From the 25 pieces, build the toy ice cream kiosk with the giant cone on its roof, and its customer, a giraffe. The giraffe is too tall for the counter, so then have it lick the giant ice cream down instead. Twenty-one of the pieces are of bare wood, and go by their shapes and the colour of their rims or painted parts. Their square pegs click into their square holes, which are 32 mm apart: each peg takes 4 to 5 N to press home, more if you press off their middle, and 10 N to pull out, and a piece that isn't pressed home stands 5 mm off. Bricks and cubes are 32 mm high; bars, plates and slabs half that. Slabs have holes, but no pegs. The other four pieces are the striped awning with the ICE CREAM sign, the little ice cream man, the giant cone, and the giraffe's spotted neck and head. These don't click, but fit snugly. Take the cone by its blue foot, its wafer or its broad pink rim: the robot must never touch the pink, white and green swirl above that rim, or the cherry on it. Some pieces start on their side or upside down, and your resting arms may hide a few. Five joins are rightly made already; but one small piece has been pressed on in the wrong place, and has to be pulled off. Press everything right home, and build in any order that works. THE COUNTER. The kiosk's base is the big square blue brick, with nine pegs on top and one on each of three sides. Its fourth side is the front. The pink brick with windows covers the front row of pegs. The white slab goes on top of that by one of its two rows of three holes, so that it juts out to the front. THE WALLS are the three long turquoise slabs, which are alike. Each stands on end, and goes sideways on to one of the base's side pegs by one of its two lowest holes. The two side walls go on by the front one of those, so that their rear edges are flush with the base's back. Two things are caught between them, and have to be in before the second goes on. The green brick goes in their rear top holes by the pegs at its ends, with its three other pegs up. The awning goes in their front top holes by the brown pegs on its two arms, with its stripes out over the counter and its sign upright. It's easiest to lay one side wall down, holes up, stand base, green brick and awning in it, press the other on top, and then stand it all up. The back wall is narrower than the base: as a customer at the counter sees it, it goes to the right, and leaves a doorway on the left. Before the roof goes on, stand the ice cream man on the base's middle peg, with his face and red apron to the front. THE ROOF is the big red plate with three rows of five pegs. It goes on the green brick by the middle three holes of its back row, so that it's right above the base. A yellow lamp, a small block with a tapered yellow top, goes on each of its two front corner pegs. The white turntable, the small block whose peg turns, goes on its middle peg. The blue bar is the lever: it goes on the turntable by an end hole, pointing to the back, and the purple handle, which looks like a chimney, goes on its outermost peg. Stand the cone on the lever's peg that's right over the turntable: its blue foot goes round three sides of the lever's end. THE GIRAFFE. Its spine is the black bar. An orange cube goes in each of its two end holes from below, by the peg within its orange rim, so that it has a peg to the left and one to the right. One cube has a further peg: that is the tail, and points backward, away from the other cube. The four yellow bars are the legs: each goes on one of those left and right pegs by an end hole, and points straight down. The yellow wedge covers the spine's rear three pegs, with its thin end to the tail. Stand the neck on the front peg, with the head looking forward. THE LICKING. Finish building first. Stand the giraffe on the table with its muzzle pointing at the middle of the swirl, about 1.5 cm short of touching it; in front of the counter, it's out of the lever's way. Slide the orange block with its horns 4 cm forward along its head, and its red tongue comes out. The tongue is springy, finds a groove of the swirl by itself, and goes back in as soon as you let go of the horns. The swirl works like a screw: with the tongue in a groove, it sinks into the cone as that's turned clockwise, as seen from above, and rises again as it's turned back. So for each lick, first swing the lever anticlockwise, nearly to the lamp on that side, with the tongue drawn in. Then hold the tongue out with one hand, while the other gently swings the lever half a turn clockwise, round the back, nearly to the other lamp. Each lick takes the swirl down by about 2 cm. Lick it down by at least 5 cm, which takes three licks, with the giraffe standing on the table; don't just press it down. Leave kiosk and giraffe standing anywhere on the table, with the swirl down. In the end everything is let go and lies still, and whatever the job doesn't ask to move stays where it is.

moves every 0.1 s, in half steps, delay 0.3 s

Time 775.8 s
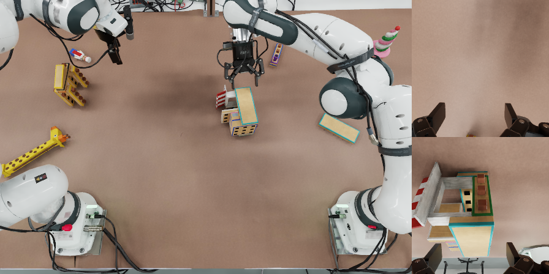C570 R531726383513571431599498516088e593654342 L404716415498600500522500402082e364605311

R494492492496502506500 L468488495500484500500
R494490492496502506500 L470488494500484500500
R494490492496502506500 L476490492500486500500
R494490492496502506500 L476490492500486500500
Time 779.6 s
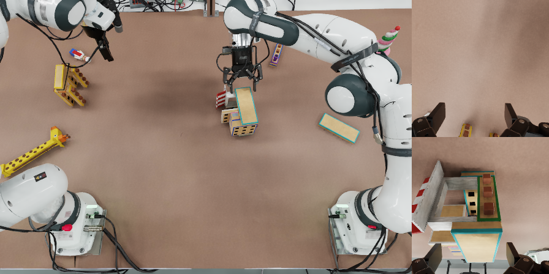C570 R529732378510571430599500514088e595649341 L396714416500600500535500406082e363604309

R508510478 L498502496
R506510480 L498502496
R504510482 L498500496
R504508484
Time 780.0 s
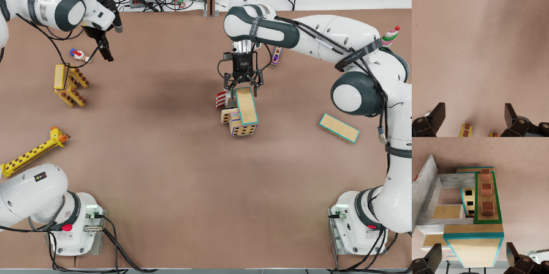C570 R531734375511571430599500515088e596644340 L396714416500600500535500406082e363604309

R504506486
R502502490
R502500494
R500498498
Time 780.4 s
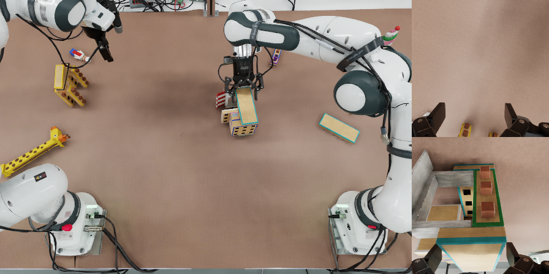C570 R531736372511571430599499515088e597642339 L396714416500600500535500406082e363604308

R500496500
R500496500
R498494500
R498494500
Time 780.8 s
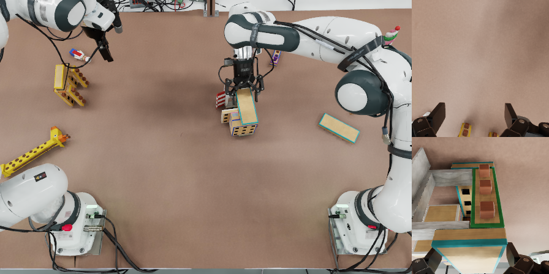C570 R531737371511571430599499515088e597641339 L396714416500600500535500406082e363604308

R498494500
R498496500
R498496500
R498496502
R498496502500500502491
R498496502500500502491
R498496502500500502491
R498496502
R498496502
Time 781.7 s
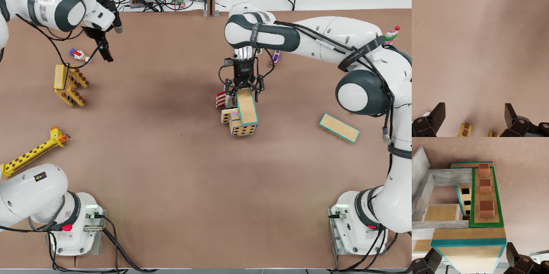C570 R532737371511571430599499515079e597641339 L396714416500600500535500406082e363604308

R498496502
R498496500
hold
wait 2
R500500500500500500460
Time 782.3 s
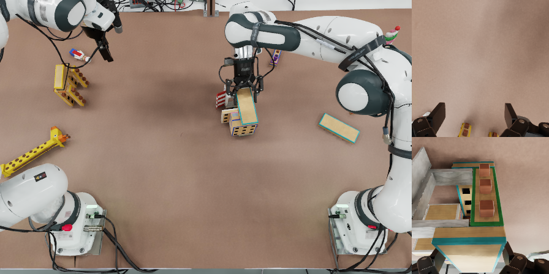C570 R531736372510571430599500515079e597641339 L396714416500600500535500406082e363604308

R500500500500500500460
R500500500500500500460
R500500500500500500460
R500500500500500500460
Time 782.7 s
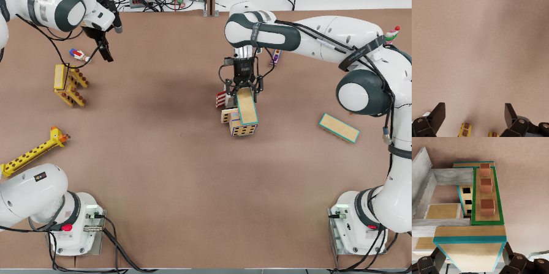C570 R531736372510571430599500515064e597641339 L396714416500600500535500406082e363604308

R500500500500500500460
R500486500
R498474500
R496462498502502494490
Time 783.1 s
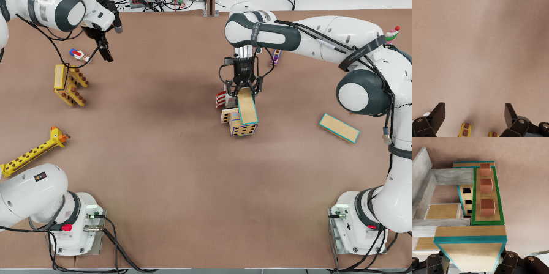C570 R531736372510571430599500515064e597641339 L396714416500600500535500406082e363604308

R492450496506502488490
R490448496516504476490
R492450494525504464490
R494456492533502455490
R494462492537502451490
R496466494539502453490
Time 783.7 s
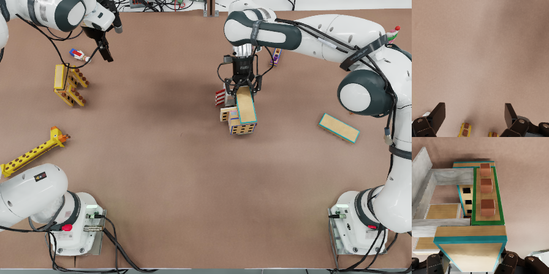C570 R529732372512574434599495512064e596639337 L396714416500600500535500406082e363604308

R498468498541504453490
R500468504545504457490
R500468506547504459490
R498468506551504463490
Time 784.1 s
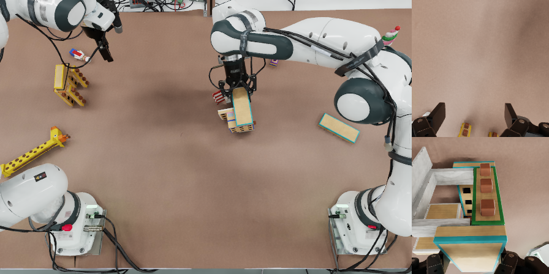C570 R526730369527580447596473508064e590636331 L396714416500600500535500406082e363604308

R496468506553504465490
R496470506557502469490
R496470506556502471490
R496470506558500475490
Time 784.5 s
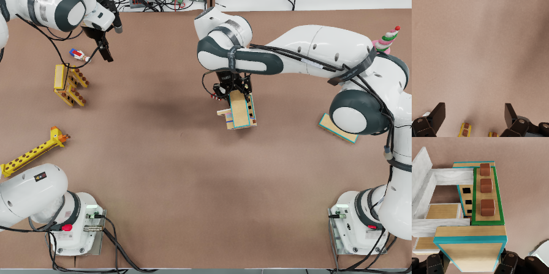C570 R524728369540584463590457499064e585633325 L396714416500600500535500406082e363604308

R496470508560500479490
R496470510562498483490
R494470510562496487490
R494470514564494491490
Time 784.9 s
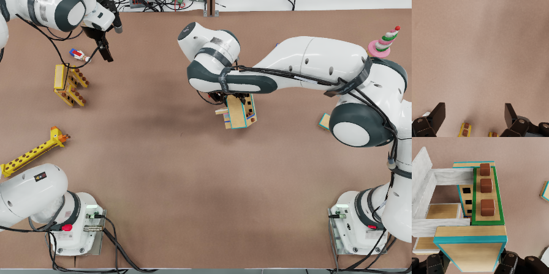C570 R521728368549586485585449488064e582629317 L396714416500600500535500406082e363604308

R494472512564494495490
R492472510564492501490
R492472510562490505490
R490470510562488509490
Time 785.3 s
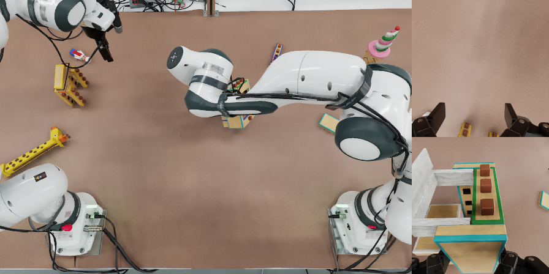C570 R518728367552585509584451477064e581624309 L396714416500600500535500406082e363604308

R490470512560486513490
R486472512558484519490
R484472512554482523490
R482474510550480527490
